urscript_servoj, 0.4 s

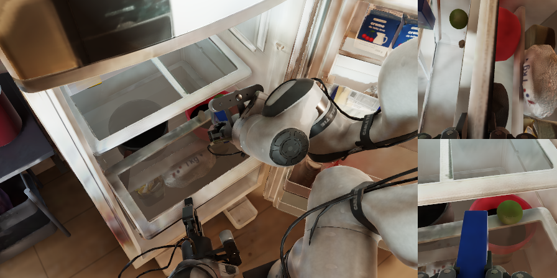R joints -124 33 108 -166 -147 158 115, 411 -222 5, 71 5 -71, 7 -100 1, 23. L joints 6 -93 -136 -156 -10 179 -46, 277 -80 -121, 96 -17 -22, -25 -14 -96, 24. Camera -104 8 808, 51 -18 -84, -34 -94 0
servoj([-2.1560, 0.5711, 1.8932, -2.8991, -2.5708, 2.7656, 2.0155]) # right
rq_move(189) # right
servoj([0.0986, -1.6303, -2.3754, -2.7231, -0.1688, 3.1163, -0.8081]) # left
rq_move(186) # left

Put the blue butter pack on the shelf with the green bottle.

servoj([-2.2211, 0.6628, 1.9326, -2.8077, -2.6034, 2.7972, 1.9637]) # right
rq_move(229) # right
servoj([0.1127, -1.6475, -2.3885, -2.7292, -0.1730, 3.1417, -0.8129]) # left
rq_move(255) # left
